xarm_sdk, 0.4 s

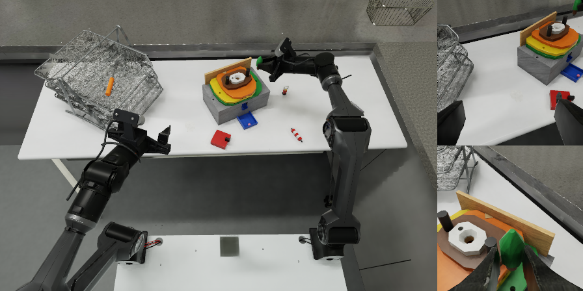R 575 -136 201, 47 78 -40, 86 -51 1, 20. L 252 207 293, 84 -27 -46, -32 -95 -2, 83. Camera -141 47 895, 49 -2 -87, -3 -100 1
right.set_servo_cartesian([575.1, -135.8, 201.1, 178.4, -66.2, 60.8])
right.set_gripper_position(169)
left.set_servo_cartesian([251.5, 206.7, 293.4, -177.1, -62.3, -20.9])
left.set_gripper_position(710)

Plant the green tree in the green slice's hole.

right.set_servo_cartesian([575.2, -136.0, 172.3, 179.8, -66.1, 59.4])
right.set_gripper_position(74)
left.set_servo_cartesian([251.5, 206.7, 293.3, -177.2, -62.3, -20.9])
left.set_gripper_position(712)
